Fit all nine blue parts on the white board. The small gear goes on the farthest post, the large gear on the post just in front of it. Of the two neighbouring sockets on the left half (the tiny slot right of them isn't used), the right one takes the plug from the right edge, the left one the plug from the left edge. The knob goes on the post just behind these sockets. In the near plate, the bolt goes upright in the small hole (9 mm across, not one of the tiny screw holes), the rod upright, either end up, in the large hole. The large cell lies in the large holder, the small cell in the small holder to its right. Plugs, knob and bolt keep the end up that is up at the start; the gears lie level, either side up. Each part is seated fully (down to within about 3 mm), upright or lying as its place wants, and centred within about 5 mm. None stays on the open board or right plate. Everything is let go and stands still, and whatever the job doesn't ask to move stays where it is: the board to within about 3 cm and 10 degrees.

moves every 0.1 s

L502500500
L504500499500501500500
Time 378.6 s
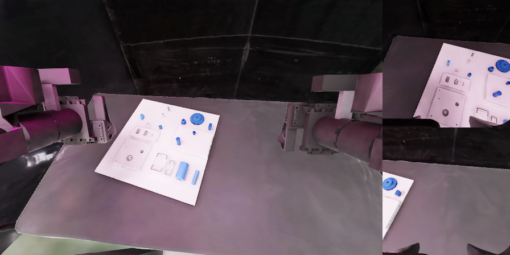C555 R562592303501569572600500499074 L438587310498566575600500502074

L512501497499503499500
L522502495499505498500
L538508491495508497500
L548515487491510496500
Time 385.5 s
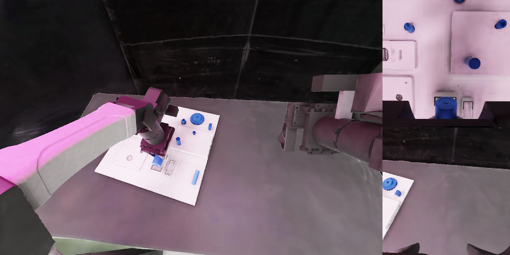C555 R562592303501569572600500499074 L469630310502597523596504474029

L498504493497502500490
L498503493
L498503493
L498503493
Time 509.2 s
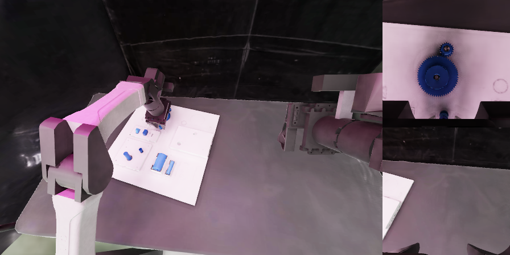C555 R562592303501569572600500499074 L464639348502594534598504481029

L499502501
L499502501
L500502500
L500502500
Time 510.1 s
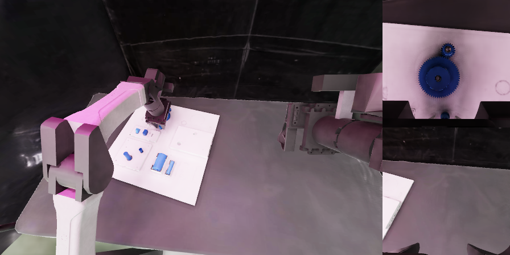C555 R562592303501569572600500499074 L464639348501594534598505481029

L500500500500500500471
L500500500500500500471
L500500500500500500485
L500500499500500500490
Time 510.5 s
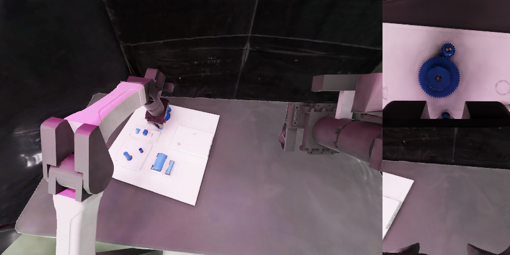C555 R562592303501569572600500499074 L464639348501594534598505481010

L500500500500500500490
L500500500500500500490
L500497499
L500494499501500499490
L498484499504500498490
L497474500508499497490
L492467500512498496490
L488461503516498495490
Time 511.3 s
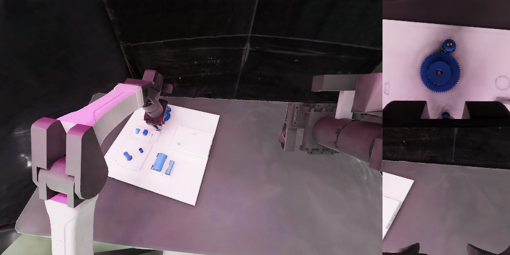C555 R562592303501569572600500499074 L463639346502593536598505482010

L483462509520496494490
L481467514523496493490
L480475516522496494491
L480480517521496494491
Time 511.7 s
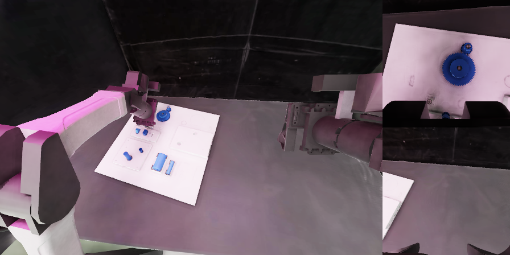C555 R562592303501569572600500499074 L455634346502586550599504489010

L484484517518497495490
L486485516515497496490
L491487515511498496490
L494490512507499497490
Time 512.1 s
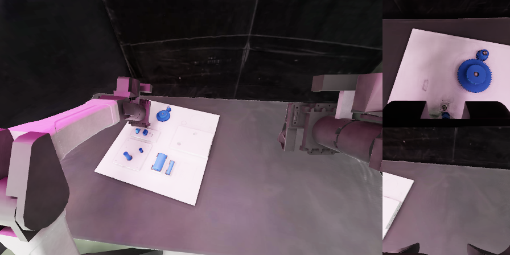C555 R562592303501569572600500499074 L450635349501581558600503493010

L497491508505500497490
L499494504503501498491
L500495502
L501496501
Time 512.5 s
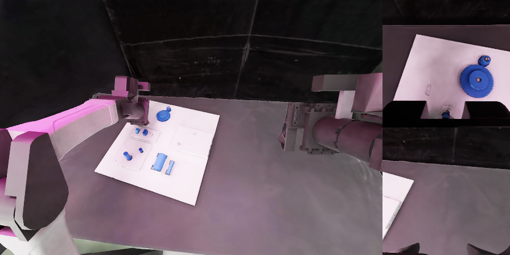C555 R562592303501569572600500499074 L449634351501580560600503494010

L501496500
L501497500
L501497500
L501497500
L500497499
L500497499
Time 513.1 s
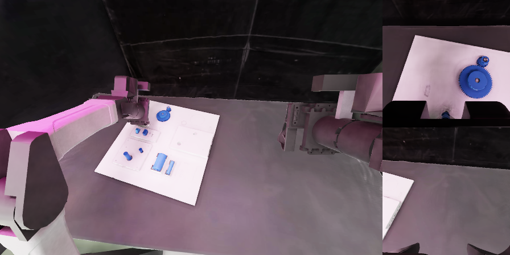C555 R562592303501569572600500499074 L449634351503580561600502493010

L499497499
L500496499
L500496500
L500496500
L500496500
L500496500
L500496500
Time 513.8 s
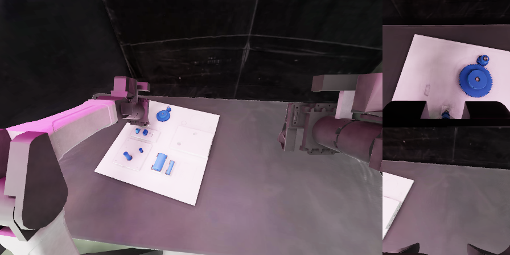C555 R562592303501569572600500499074 L449634351503580560600502493010

L500496500
L500498500
hold
hold
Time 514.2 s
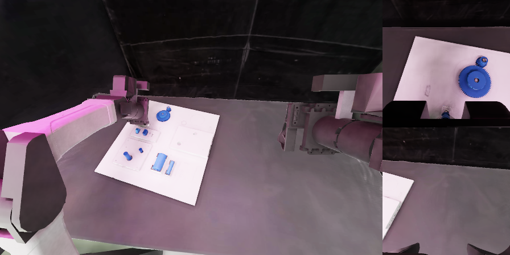C555 R562592303501569572600500499074 L449633351503579561600502493010

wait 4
L500502500
L500503500
L500504500
L500506500498500500491
L500507500
L500508501
L500509501
L501509501
L501509502
L501510502
L501510503
L501510504
L501510504
L501510504
L501510504
L501510504
L501508504
L501504504
